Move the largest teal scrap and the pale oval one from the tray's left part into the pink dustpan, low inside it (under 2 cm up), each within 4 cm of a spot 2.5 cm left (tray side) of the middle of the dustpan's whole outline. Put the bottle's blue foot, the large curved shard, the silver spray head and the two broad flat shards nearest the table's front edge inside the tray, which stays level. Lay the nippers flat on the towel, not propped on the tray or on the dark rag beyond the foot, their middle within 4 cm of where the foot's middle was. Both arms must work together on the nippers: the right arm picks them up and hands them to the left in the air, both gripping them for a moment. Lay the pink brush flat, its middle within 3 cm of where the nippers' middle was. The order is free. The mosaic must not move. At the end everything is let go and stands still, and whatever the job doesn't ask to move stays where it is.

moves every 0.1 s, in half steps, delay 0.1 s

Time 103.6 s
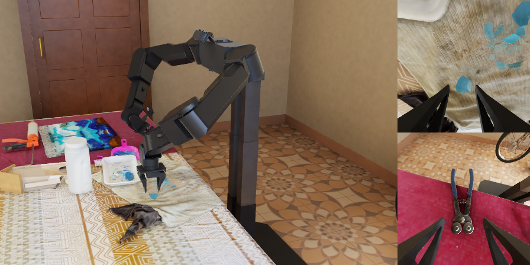C520 R436688765555571543562500421074e424589786 L451691620499600500593501535049e490593574

L504498489
L504496489
L503496488
L503496493
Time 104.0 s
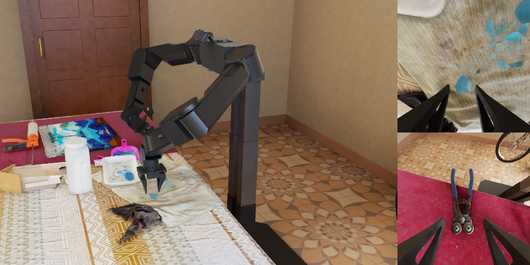C520 R436688765555571543562500421074e424589786 L451691619499600500593501536049e490594574

L501496498
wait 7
L501500503
L502502505
L504508506
L504512506
L502514505
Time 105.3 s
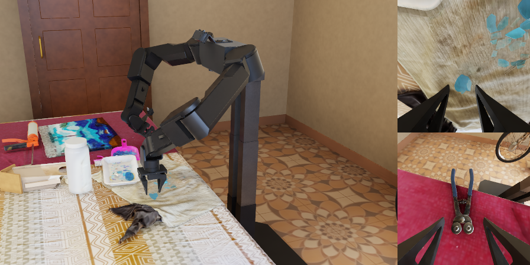C520 R436688765555571543562500421074e424589786 L452692619499600500593500537049e491594573

L497514503
L497510501498502499495
L499504504498502499495
L497502507500502500495
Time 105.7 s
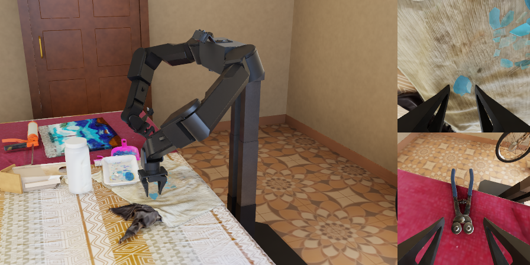C520 R436688765555571543562500421074e424589786 L452694618499600500593501537046e491595573

L498502510501502498495
L499502508501502498495
L497502507500502500495
L497502507500502500495
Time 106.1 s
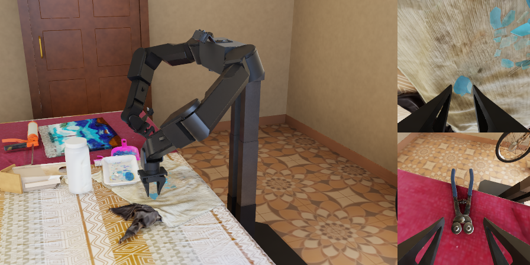C520 R436688765555571543562500421074e424589786 L452694618499600500593501537038e491595574

L500500506500502500495
L501500503500500500495
L502498501500500500495
L500498500500500500495
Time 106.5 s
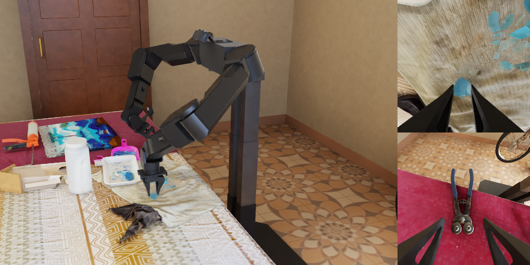C520 R436688765555571543562500421074e424589786 L452694619500600500593500536030e490595574

L500498500500500500495
L500498500500500500495
L500498500500500500495
L500498500500500500495
